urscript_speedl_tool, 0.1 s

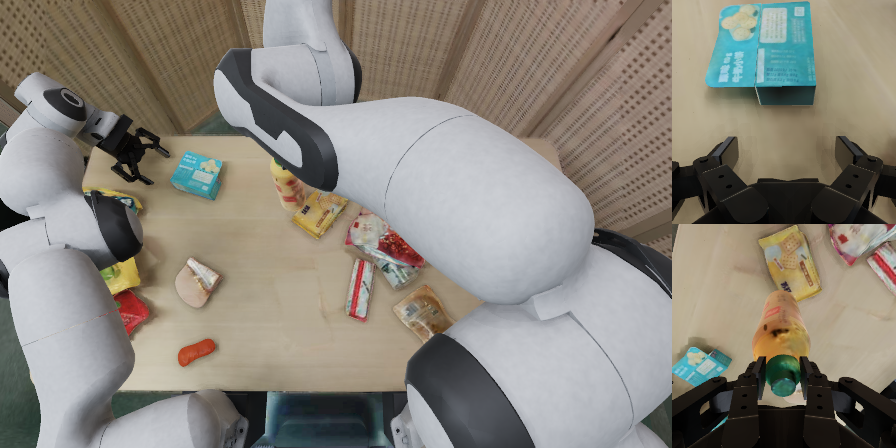R -105 627 392, -19 97 -12, 47 -2 -88, 29. L -499 899 517, 58 79 -21, -33 -1 -94, 85. Camera 924, 0 93 36, 100 0 0

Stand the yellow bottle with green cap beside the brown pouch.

speedl(in_tool([0.137, 0.240, -0.040, -0.07, -0.03, -0.19]), a=5) # right
rq_move(254) # right
speedl(in_tool([0.000, 0.000, 0.000, 0.00, 0.00, 0.00]), a=5) # left
rq_move(0) # left
